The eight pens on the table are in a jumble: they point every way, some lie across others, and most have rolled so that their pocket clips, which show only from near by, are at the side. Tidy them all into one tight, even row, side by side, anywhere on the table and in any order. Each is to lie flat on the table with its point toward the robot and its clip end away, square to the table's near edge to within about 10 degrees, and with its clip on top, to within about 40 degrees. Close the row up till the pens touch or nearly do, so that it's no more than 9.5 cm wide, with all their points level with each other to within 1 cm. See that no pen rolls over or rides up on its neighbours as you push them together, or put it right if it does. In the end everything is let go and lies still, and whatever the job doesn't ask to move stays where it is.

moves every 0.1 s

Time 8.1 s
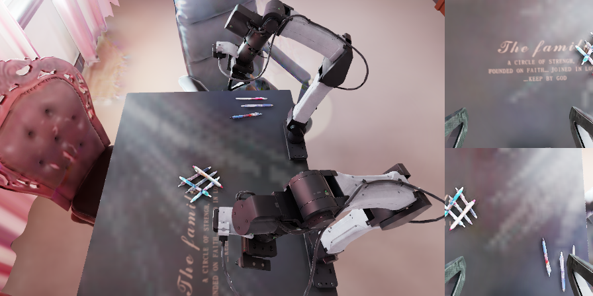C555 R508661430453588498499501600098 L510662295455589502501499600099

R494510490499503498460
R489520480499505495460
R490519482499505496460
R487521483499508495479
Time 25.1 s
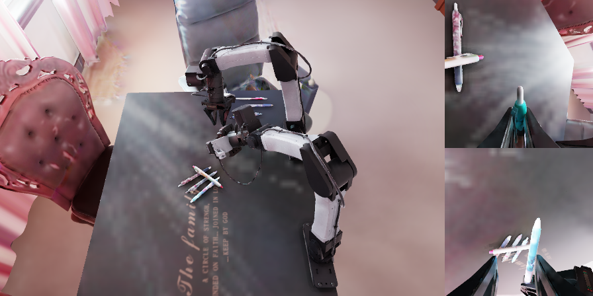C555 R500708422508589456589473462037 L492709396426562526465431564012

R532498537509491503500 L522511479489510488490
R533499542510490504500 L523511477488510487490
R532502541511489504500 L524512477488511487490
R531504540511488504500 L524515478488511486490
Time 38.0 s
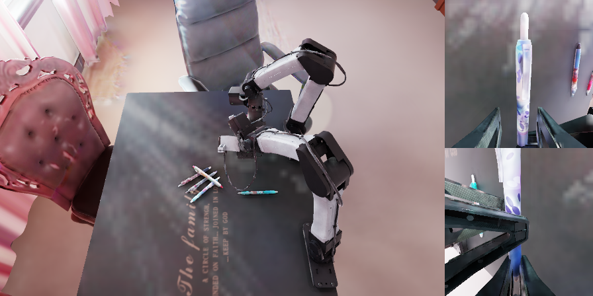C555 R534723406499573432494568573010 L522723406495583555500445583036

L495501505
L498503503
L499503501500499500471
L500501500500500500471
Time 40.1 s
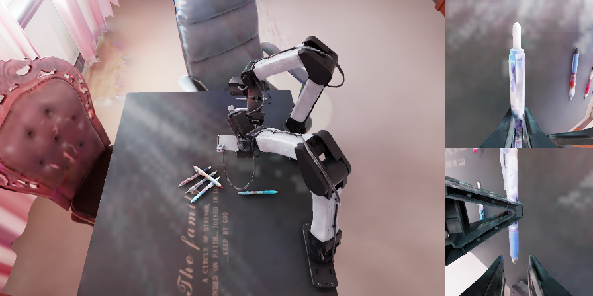C555 R531715414495574433493567574028 L521724406494583555499445583010

R506486536510495497512 L505493478493499499500
R507496537513494496507 L508490464489499499500
R505501538515495495500 L509485455487499500500
R503504538516496496500 L511482450486500501500
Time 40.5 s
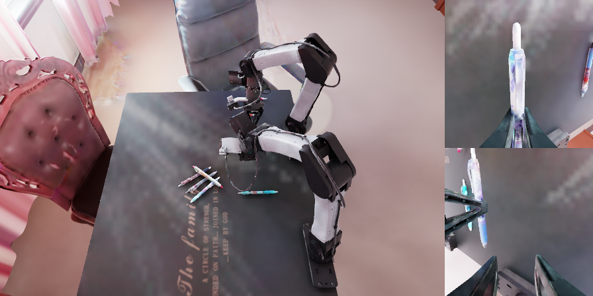C555 R531713424497582442491557582037 L523722399495588547498453588010

R502506539518496496500 L512490444484499501500
R500508539519496497500 L513501440481499499500
R498509539518497498500 L514506441481500498500
R496511541519497499500 L514510442480500498500
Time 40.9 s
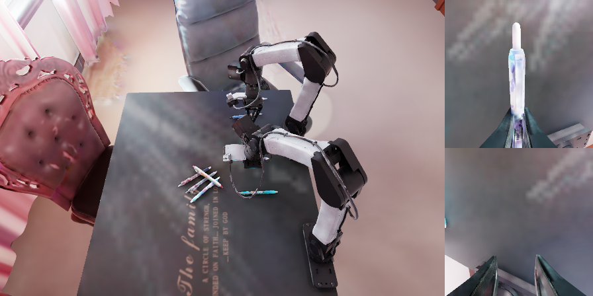C555 R531715433500590456490544589037 L527721386495594533497467594010

R494513543521498499500 L515512443481501498500
R493512540520498500500 L514511448482501499500
R492512541520498500500 L513513450484501498500
R493511540519498500500 L511513455485501499500
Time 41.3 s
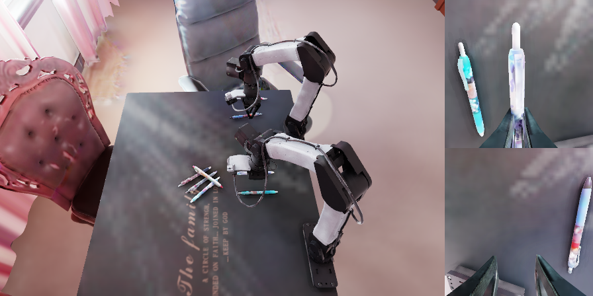C555 R530719442501596472488528595037 L530725373498598517497483598010

R493511538518499500500 L510512458487501499500
R494509532515499500500 L508508466489501499500
R495508529514499499500 L507506471491501500500
R497508527512499499500 L505505475493501500500
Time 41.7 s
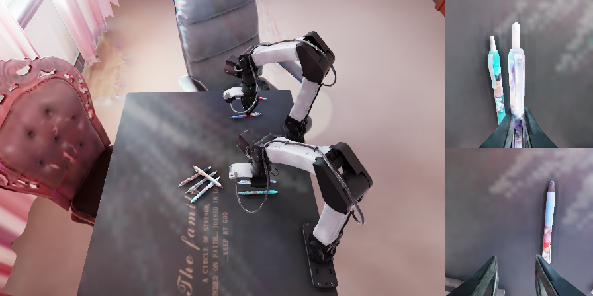C555 R529721449500599485486515598037 L532728366499600508498492600010

R498507525511499499500 L506505476494500500500
R499507522510500499500 L505504478494500500500
R500507520509500498500 L504502479495500500500
R500507519508500498500 L504502481495500500500
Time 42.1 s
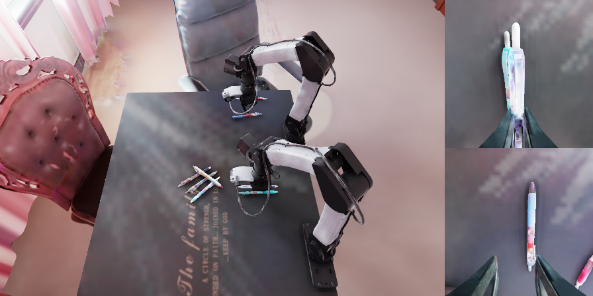C555 R528722453499600493485507599037 L533730363499600504499496600010

R500507518507500498500 L504502480495500500500
R500507518507500498500 L505503480495500499500
R501506515506500498500 L504501482496500499500
R502505512504500498500 L504500484497500500500
